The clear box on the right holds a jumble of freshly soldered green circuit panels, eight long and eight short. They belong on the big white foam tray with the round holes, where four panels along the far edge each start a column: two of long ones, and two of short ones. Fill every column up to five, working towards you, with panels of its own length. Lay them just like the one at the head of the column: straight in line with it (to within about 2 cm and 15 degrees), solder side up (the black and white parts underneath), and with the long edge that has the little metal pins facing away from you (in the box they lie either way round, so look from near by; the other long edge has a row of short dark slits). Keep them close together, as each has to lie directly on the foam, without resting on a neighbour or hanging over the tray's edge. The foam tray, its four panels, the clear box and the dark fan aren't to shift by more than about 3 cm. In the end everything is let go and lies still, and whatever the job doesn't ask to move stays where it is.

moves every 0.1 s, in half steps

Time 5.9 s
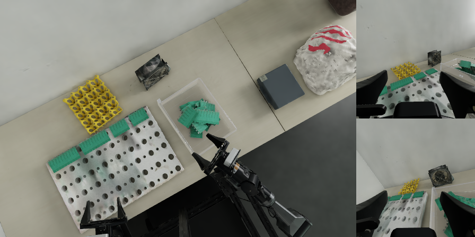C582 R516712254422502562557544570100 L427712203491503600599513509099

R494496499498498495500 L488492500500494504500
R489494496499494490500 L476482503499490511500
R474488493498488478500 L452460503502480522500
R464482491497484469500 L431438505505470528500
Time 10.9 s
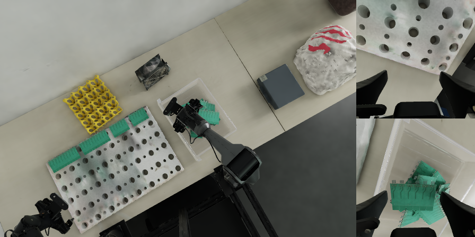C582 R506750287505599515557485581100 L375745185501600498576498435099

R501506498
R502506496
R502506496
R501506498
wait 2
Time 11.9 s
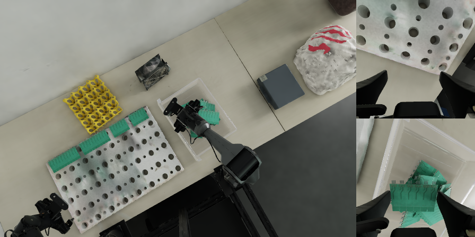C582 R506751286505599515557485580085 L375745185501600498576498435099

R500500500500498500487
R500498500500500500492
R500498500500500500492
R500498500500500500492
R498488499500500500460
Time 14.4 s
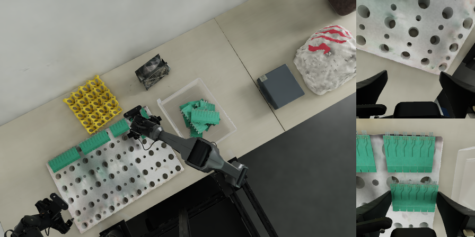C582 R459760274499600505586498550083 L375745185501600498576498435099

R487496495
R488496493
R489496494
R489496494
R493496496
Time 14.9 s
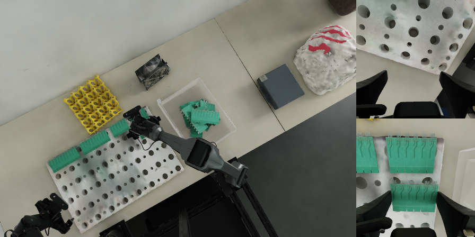C582 R458760273498600505586499550083 L375745185501600498576498435099

R495498497
hold
hold
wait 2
R497508501501498503490
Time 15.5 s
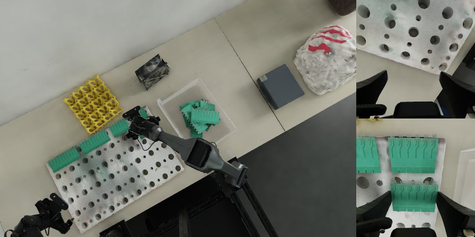C582 R457760273497600505586500550083 L375745185501600498576498435099

R495516502502496505490
R495520502500496504490
R500524500
R505522498
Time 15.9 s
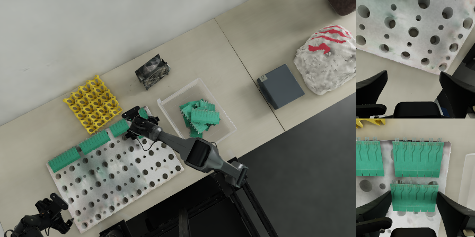C582 R455762274494600506586503551083 L375745185501600498576498435099

R508522498
R510516499
R510512499
R510510499
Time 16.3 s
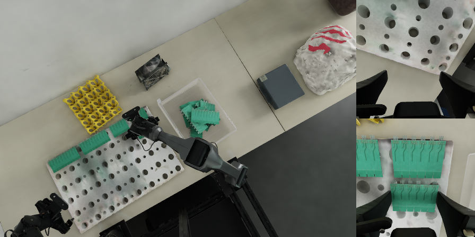C582 R455763273494600506586503551083 L375745185501600498576498435099

R508508498
R510508499499498497514
R510508499499498497510
R507506499501498498507
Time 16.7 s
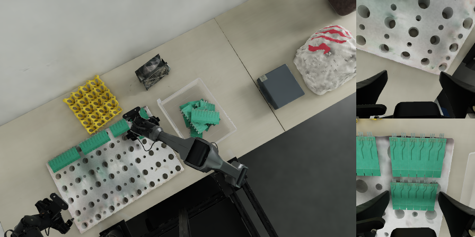C582 R456764273494600505586502551092 L375745185501600498576498435099

hold
hold
hold
R502482501
R504466502
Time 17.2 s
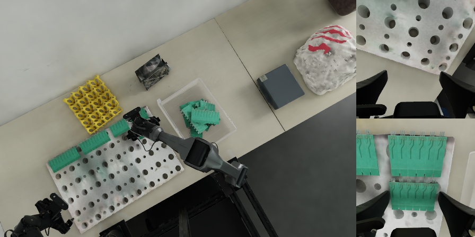C582 R456764273494600505586502552092 L375745185501600498576498435099

R518436508500498500500
R529410514499496502500
R567410537496482503500
R598422558495468504500
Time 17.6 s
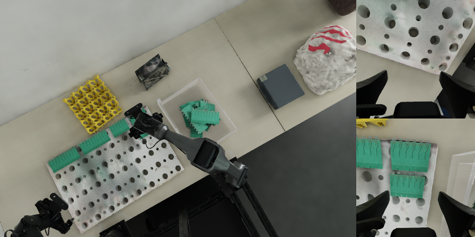C582 R460754275493600505583503555092 L375745185501600498576498435099

R625444564494456503495
R636460559494448506495
R639470547495444509492
R637472537499442513494
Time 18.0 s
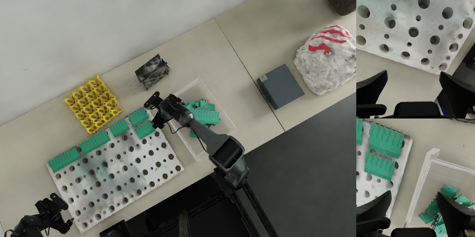C582 R485746286489599498562509578084 L375745185501600498576498435099

R634478526503444515492
R629480519508444518494
R622486510513446521500
R617492503517446523500
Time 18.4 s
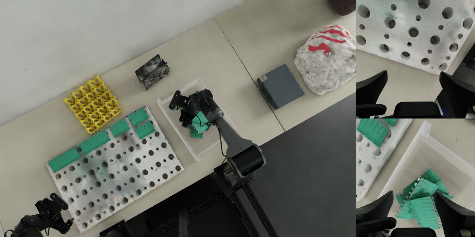C582 R507743288479598495534512593077 L375745185501600498576498435099

R604500498519452520500
R592504494520458518500
R576510494520468513500
R563516494517474511500
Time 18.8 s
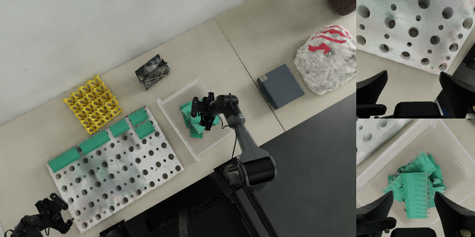C582 R523745287471596498511505599077 L375745185501600498576498435099

R544518499512484507500
R530516500509492505500
R515508501505498503500
R507502504
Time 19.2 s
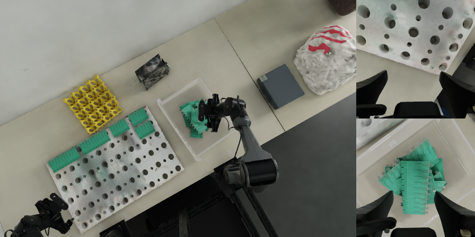C582 R528748286469595501505501600077 L375745185501600498576498435099

R503496504
R501496503
R499496502
R499496502
hold
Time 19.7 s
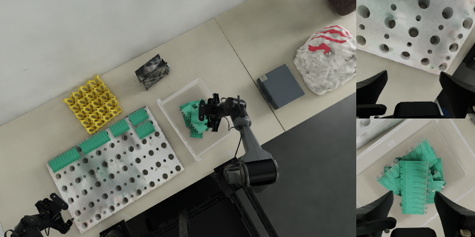C582 R528748287469595502506500600077 L375745185501600498576498435099

hold
hold
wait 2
R501508498502500501500
R502518496504498502500
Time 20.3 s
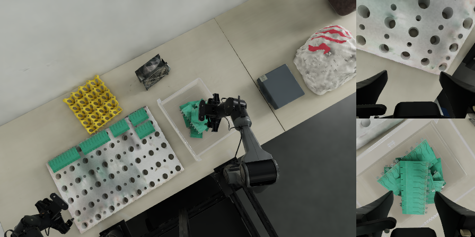C582 R528748287468595502506500600077 L375745185501600498576498435099

R500530496
R498540499506498501500
R497540501
R496538500
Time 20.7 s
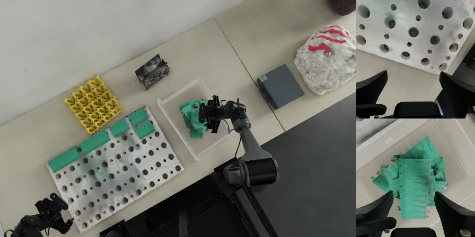C582 R528753287467594506506496600077 L375745185501600498576498435099

R496528500
R495522497
R496516495
R496514495
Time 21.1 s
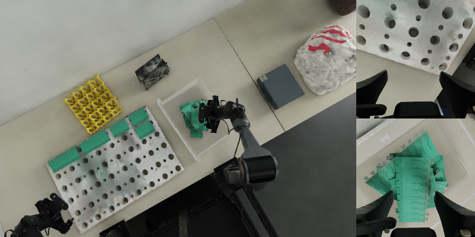C582 R528755287467594507507496600077 L375745185501600498576498435099

R497512494
R497510494
R497510494
R497510494
R496508495
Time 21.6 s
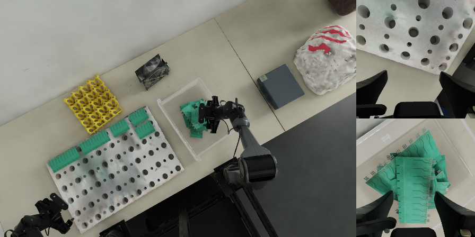C582 R528756287467594505506497600077 L375745185501600498576498435099

R497506496
hold
hold
hold
